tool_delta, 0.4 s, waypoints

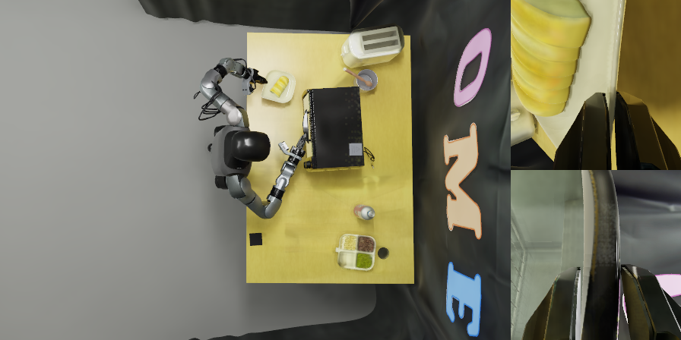R 258 1791 177, 43 0 90, 1 -100 -1, 18. L 90 1911 438, 77 61 -20, -59 80 15, 3. Camera 1988, 2 100 2, 100 -2 0

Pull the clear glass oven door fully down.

R495501501501498500482 L471487486507493496497
